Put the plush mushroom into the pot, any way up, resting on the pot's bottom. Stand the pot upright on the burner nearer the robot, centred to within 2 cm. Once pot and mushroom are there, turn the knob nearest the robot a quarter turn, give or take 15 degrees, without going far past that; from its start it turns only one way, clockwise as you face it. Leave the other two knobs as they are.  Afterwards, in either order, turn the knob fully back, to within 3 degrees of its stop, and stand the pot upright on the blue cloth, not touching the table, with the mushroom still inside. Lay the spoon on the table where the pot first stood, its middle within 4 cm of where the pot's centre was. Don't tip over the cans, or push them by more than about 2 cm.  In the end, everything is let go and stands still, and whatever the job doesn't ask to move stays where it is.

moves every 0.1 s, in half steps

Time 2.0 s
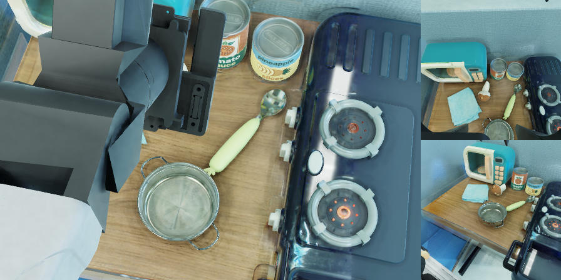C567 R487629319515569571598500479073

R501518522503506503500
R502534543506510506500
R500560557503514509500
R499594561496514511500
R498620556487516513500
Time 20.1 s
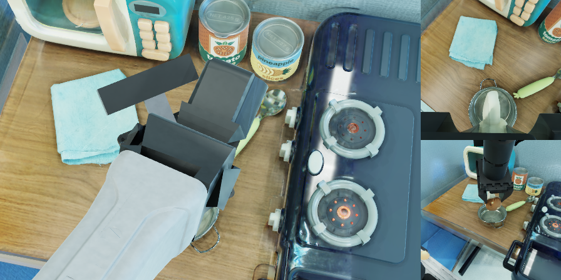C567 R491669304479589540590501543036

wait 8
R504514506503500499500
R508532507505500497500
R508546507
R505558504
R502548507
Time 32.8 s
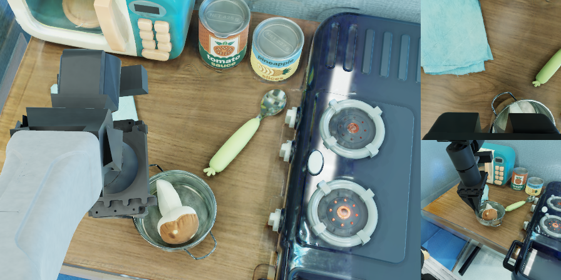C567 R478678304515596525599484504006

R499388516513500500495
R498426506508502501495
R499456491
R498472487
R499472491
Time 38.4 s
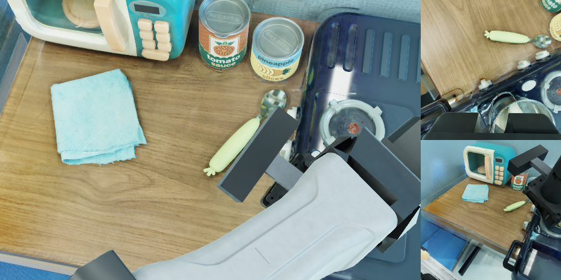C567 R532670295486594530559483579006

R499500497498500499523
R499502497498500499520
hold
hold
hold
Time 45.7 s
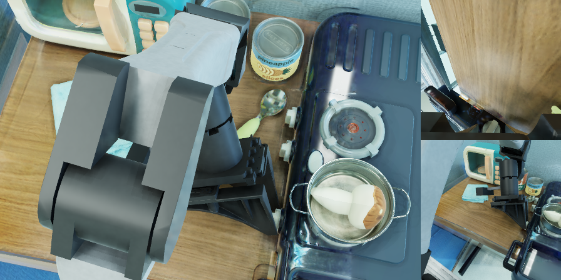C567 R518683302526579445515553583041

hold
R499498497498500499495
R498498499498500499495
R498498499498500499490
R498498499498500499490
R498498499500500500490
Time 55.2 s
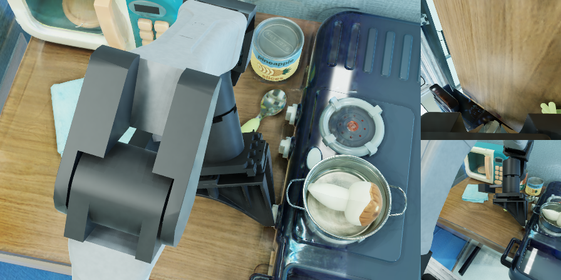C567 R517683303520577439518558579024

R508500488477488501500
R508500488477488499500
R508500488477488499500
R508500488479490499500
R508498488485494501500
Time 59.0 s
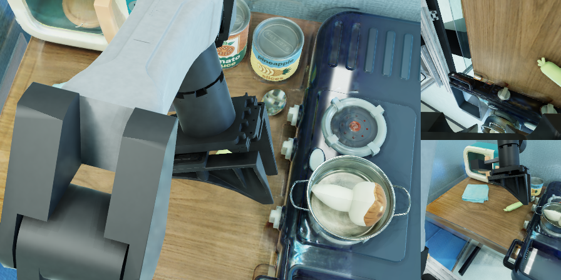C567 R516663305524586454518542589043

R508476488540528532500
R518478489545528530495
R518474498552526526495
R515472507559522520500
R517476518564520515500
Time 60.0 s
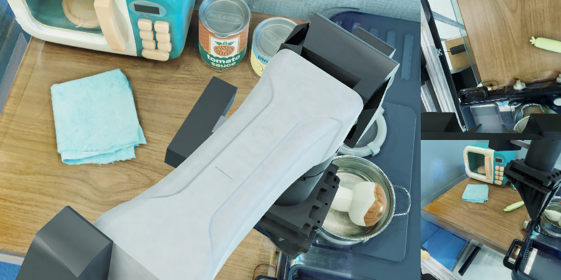C567 R522658289483598489545517588030

R545472553577518496500
R542472556566512491500
R540472556557506488500
R540472556548504482500
R543474548544504481500
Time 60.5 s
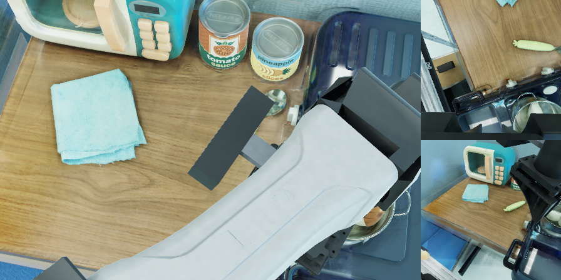C567 R523658288477597510554505584030

R545472541542506481500
R549470537541506480500
R549468537541506480500
R545468543537502479500
R542470546534500475500
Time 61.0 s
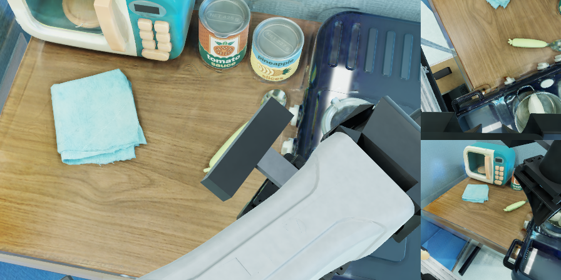C567 R524658286475595517559501581030

R541470548532498475500
R541470548530498474500
R542470546530498474500
R542470546530498474500
R538474542527498477500
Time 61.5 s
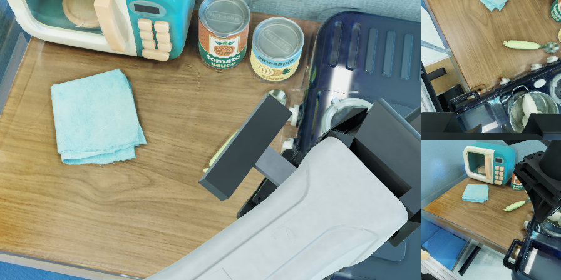C567 R525656288479595522558494581030

R537482536521498482500
R531494527515500486500
R526498522510500491500
R518500515507500492500
R512500508
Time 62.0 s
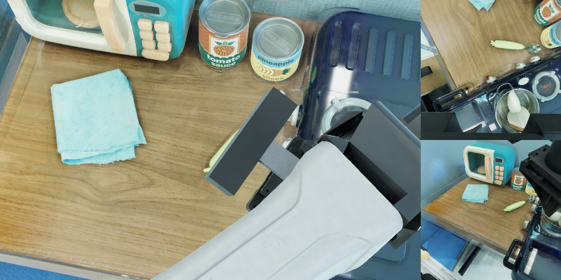C567 R529654292485594530557484581030

R505500504
R501502498
R497502497
R497502497
R497500497
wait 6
R508520509500502500500
R514538520501502496500
R516538522
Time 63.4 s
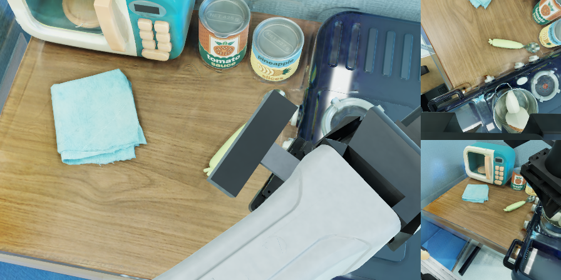C567 R530656292486594531557482580030

R518544523
R518548521501502498500
R513548517
R509550516
R509546516
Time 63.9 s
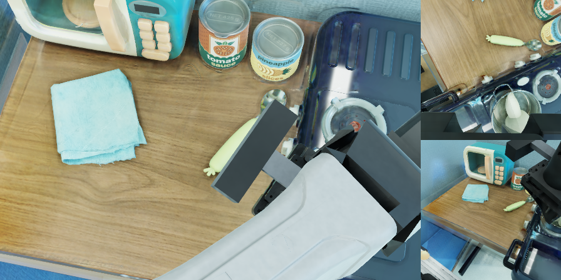C567 R531661293487594532557480580030

R508544515
R508544515497502503500
R506542513
R504540512
R502534511
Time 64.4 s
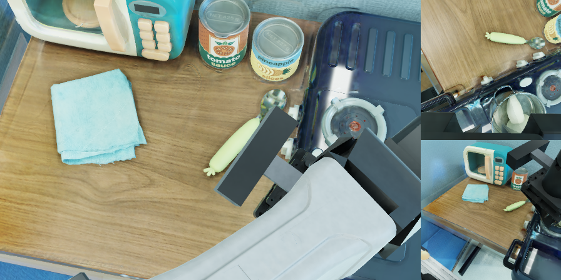C567 R532665294487594532557481580030

R501534511496500505500
R501536511494500504500
R499534508494500504500
R499530508
R499524508
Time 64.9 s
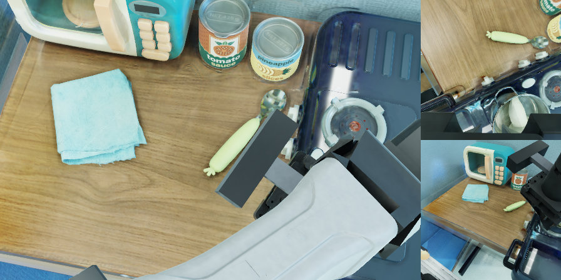C567 R532667294487594531557482580030

R501524509
R499524508
R499520508
R500510506
hold
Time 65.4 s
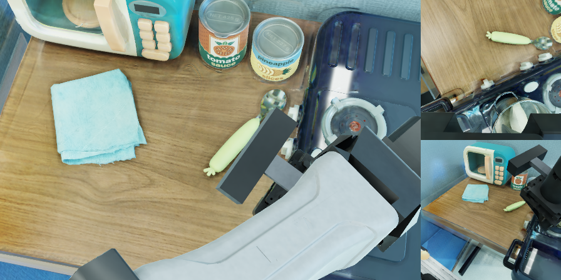C567 R531670295485594530557484581030

hold
hold
hold
hold
hold
R503500499500500500492
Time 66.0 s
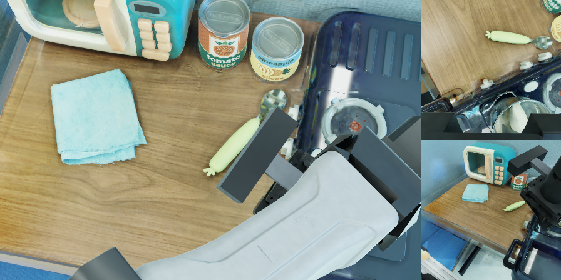C567 R531670295485594530557484580028

R501498498500500500492
R501498498500500500484
R501498498500500500487
R501498498500500500489
R501498498500500500495
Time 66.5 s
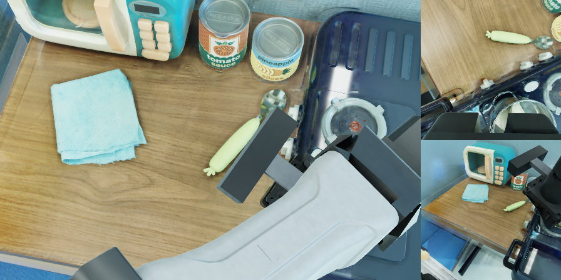C567 R531670295485594530557484580006

R500498500500500500495
R500498500500500500495
R494470498499502502495
R487440494497504503495
R463440511499500502495
R438448528503496499495
R420460538505490497495
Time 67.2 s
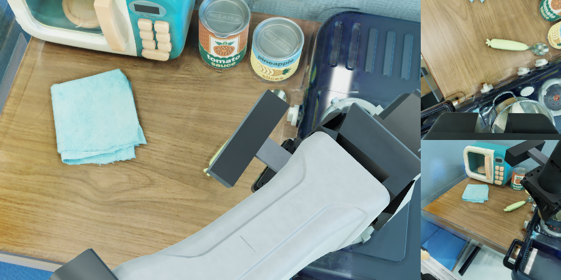C567 R527666298484595528556485582006

R411470538505490497495
R412484529504492499495
R416496529505494497495
R441494524506498496495
R446490530508498494495
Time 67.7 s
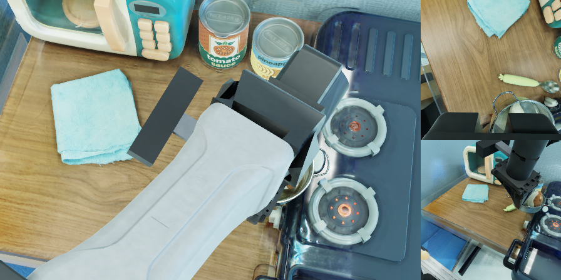C567 R509667304479595524548488587006

R445488537511496493495
R432490540513494494495
R440488535512494496495
R442490535512496496495
R441490537512496496495
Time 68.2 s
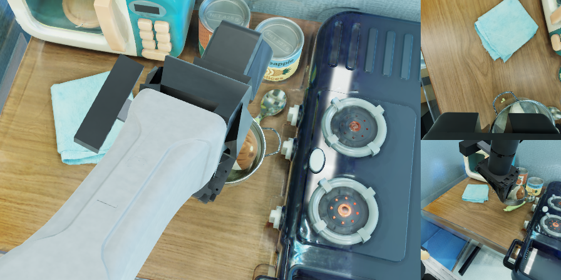C567 R497668310479595523542488590006

R431492542511494498495
R440490535511494498495
R440494535511496499495
R437498536509496499495
R428502539508494501495
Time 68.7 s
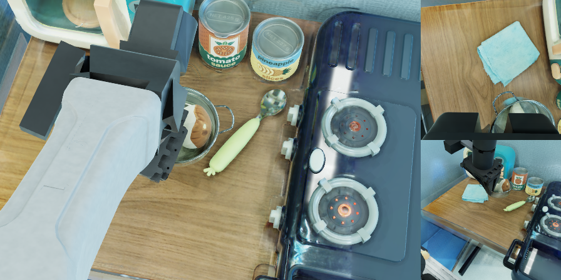C567 R483669316478595523535485593006

R436504533506494500495
R438510534504494501495
R442510535504494501495
R443506538506494500495
R446498541508494501495
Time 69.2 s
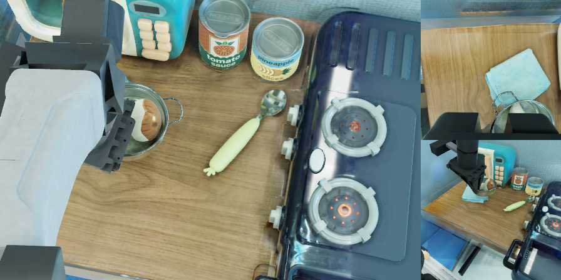C567 R469673319476595519527488595006

R463488542511496499495
R471486543511498499495
R475486538511498499495
R476486534510496501495
R477488530510496501495
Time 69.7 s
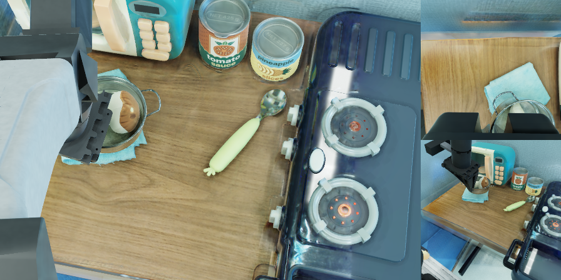C567 R464674321475595518524488596006

R479488531510496501495
R477486532510496501495
R477486532508496501495
R479486531508498501495
R486486529508498501495
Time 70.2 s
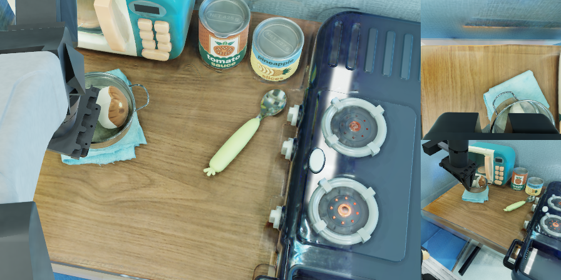C567 R461674323475595518521488597006

R492486525508500501495
R494486523508500501495
R494484523510500501495
R494484523510500501495
R494484523510500501495
R495486521508500501495
R495488515506500500495
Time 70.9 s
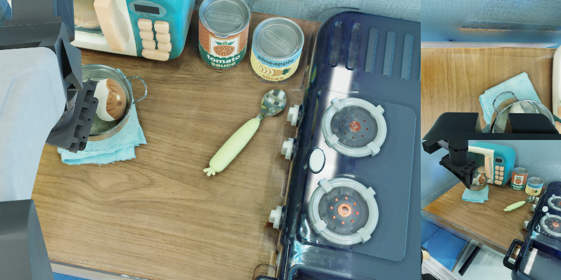C567 R460673325475595520521485597006

R497494508
hold
hold
hold
R499516502502500501495
R499528508
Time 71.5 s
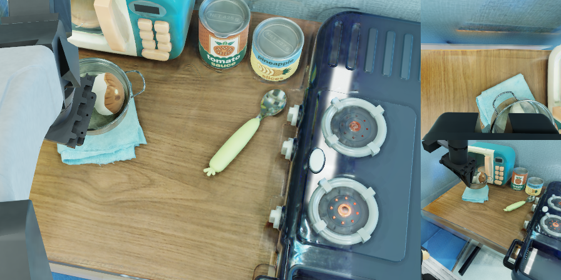C567 R460672327475594523521482596006

R500532506504500501495
R501542496
R503546486
R502548482494500500495
R502544482492500499495
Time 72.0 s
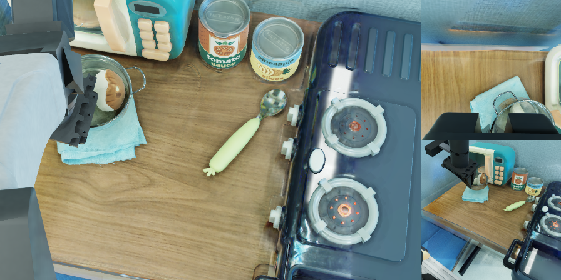C567 R460676329474593526521479595006

R503542480492500499495
R503540478492500499495
R503540473490500499495
R503538473490500499495
R504534476490500499495
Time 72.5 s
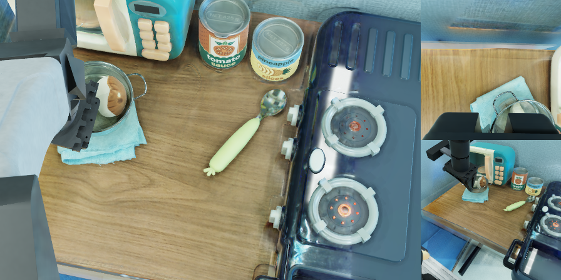C567 R460679329474593525522480596006

R504528476492500499495
R501526477492500499495
R501524477492500499495
R501524477492500499495
R502524475492500499495
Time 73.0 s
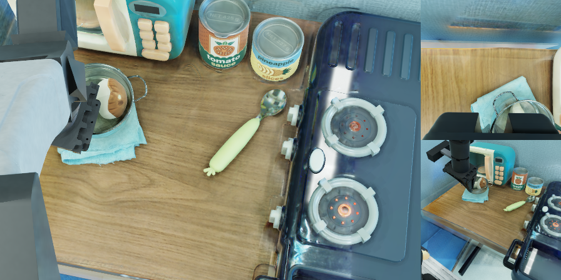C567 R460680328475594524522481596006

R503520478492500499495
R503514486
R499504496
hold
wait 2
R501500498500500500523
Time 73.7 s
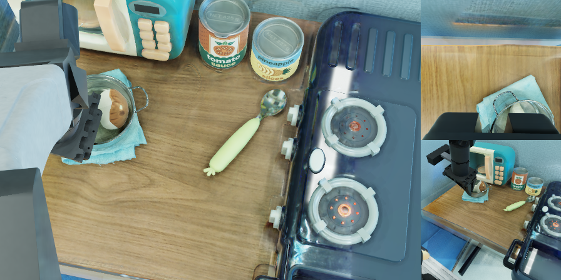C567 R460682326475594522522483596006

R501500498500500500523
R501500498500500500520
hold
hold
hold
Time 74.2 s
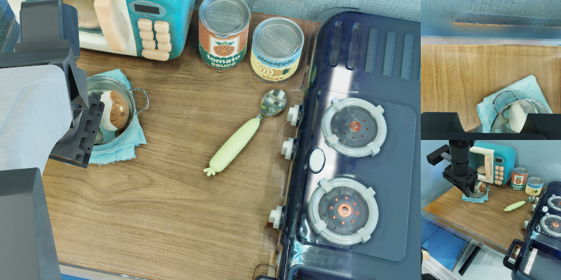C567 R460682326475594522522484596028

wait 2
R500484494497500501500
R501472485496500501500
R500458481
R498444480
R500420487
R499400496504504501500
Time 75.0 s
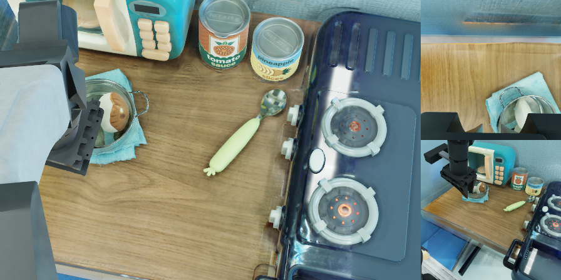C567 R460679322475595518522488597028

R507406504506518502500
R516424510507532504500
R528450505503544505500
R537464504500552506500
R548468508503556505500
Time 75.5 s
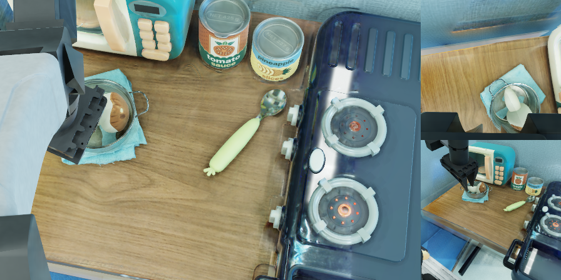C567 R462672323477595523540488591028

R554468514503560505500
R553468518504560506500
R550468521507560504500
R551470524507558504505
R550474527509558505505
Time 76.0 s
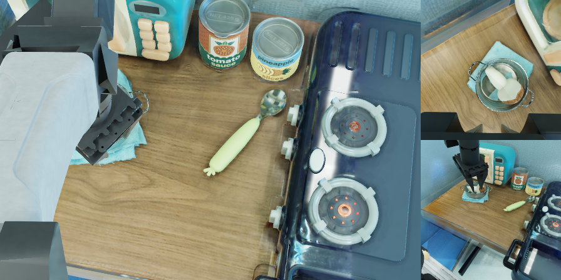C567 R471672322484595526569492572030

R550474532509560505505
R552478532509560505500
R550480532507560504500
R553486531505560504500
R552490528505558504500
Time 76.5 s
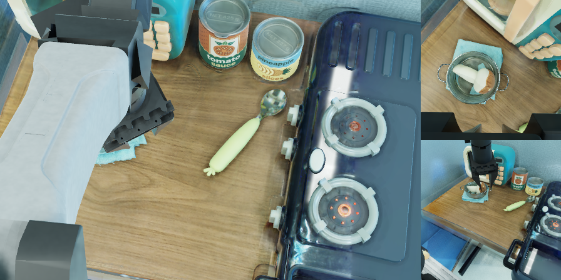C567 R479670324492595531589493544032

R552490526505558504500
R554488527505560504505
R556488527505560504505
R556488527505560504500
R556490523503560503500
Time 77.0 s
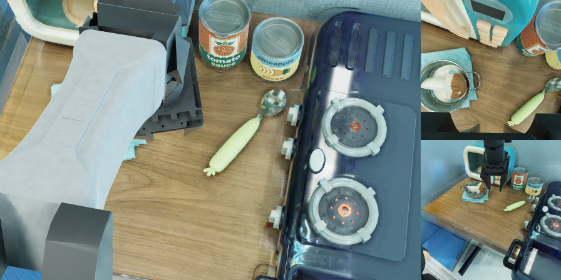C567 R488671326501595531599495511036

R554490522503560505500
R552490520503560505500
R554492516501560504500
R553492512499560504500
R552494509498558506500
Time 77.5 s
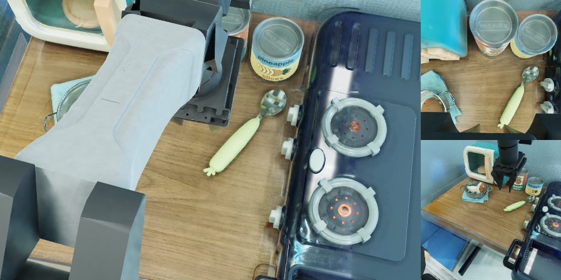C567 R496671329510595531597498477036

R550494502496558507500
R549496500496556507505
R543496498496552507505
R537496498496544505500
R525494496494530504500
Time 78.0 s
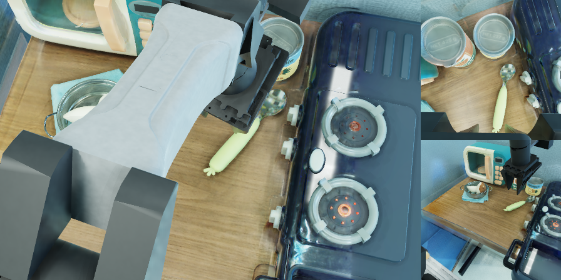C567 R503672330515595527586500449040

R522494499495524503500
R523492499497520503500
R528494499497520503500
R532494500497522503500
R530494499497520503500
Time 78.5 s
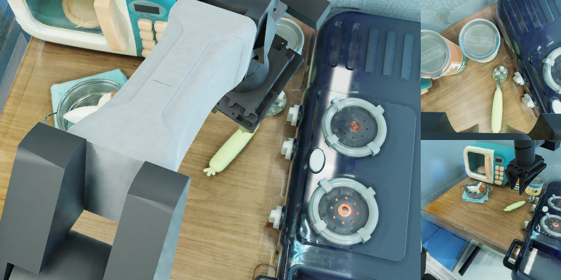C567 R506671331517595525580501440040

R522494499496514501500
R516494497496510501500
R512494496496506501500
R512494496497506501500
R512494496
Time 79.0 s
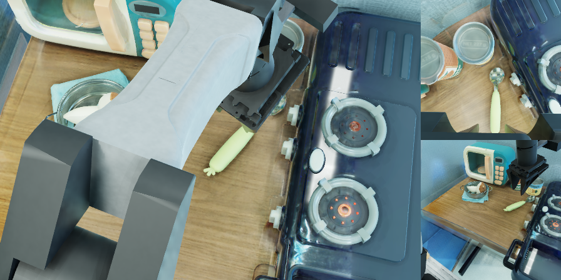C567 R507671331518595524578501438040

R512494496
R511496498
R507498498
hold
hold
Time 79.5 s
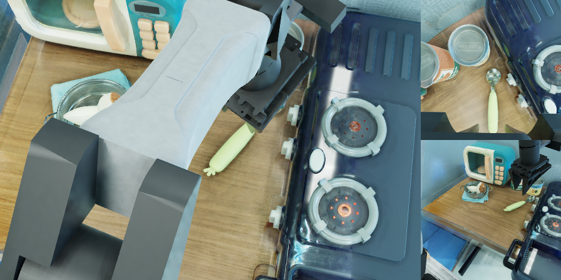C567 R508671330518596522577501436040

hold
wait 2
R506514508
R511530512505498497500
R509544511
R509550511505498497500
